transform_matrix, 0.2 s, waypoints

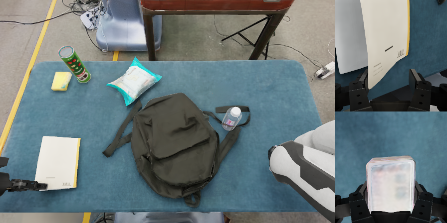R 323 -411 137, 0 0 -100, 28 96 0, 53. L 259 467 83, -4 -59 -81, 1 -81 59, 50. Camera 207 -12 867, 40 0 -92, -3 -100 -1
right matrix: -0.959 0.285 -0.001 0.323 0.285 0.959 -0.005 -0.411 0.000 -0.005 -1.000 0.137; gripper: 0.053
left matrix: 0.999 0.008 -0.043 0.259 -0.019 -0.807 -0.590 0.467 -0.040 0.591 -0.806 0.083; gripper: 0.050

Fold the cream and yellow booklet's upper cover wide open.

right matrix: -0.959 0.283 -0.002 0.323 0.283 0.959 -0.004 -0.411 0.001 -0.005 -1.000 0.136; gripper: 0.012
left matrix: 1.000 0.001 -0.004 0.260 -0.002 -0.839 -0.544 0.435 -0.004 0.544 -0.839 0.117
